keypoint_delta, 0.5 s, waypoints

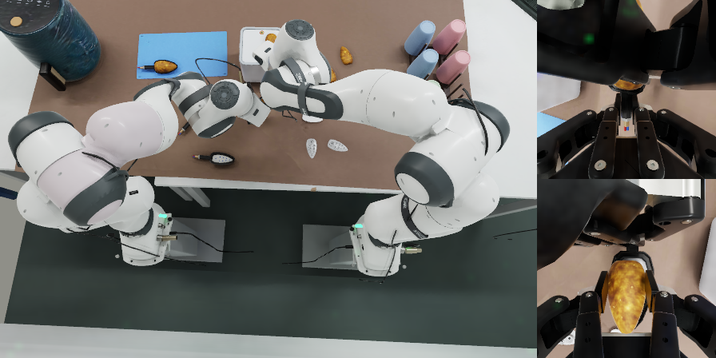R 1 1032 526, -22 97 -4, -6 2 100, 39. L -44 1072 528, 17 91 38, 15 36 -92, 15. Camera 1145, 0 97 24, 100 0 0

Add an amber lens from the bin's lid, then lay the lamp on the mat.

R492504504499502544505500465 L500501500497494514502505486
